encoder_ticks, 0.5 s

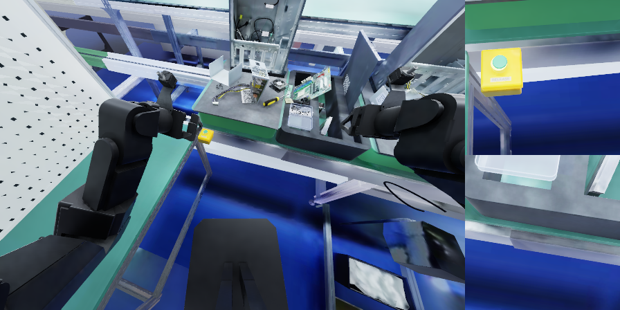R joints -27 59 36 -136 -33 -63 89, 472 -318 204, 61 -9 -79, -14 -99 1, 50. L joints 18 -26 -19 129 27 15 -89, 507 166 185, 66 -26 -71, -37 -93 0, 99. Torso joints 35. Base. Camera 218 24 476, 51 -1 -86, 0 -100 0
1746,2721,2461,497,1678,1331,3056,50,2258,1755,1829,3521,2355,2223,1036,99,35,0,0,2048

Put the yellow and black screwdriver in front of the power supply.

1746,2721,2461,497,1678,1331,3056,50,2258,1755,1829,3521,2355,2223,1036,99,35,24,-8,2064
